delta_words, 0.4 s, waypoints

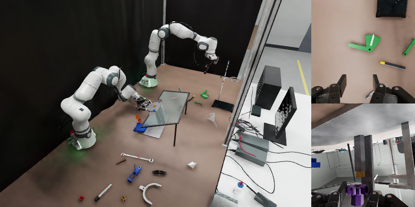R -47 1007 1275, 64 4 -76, 76 -18 63, 40. L 528 841 1695, -4 100 4, -45 2 -89, 51. Camera 1122, 0 60 80, 100 0 0

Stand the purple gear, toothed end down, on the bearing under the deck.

R left 1 up 7 near 6 tipnear 1 ccw 1 tipleft 1 close 40 L right 0 close 1
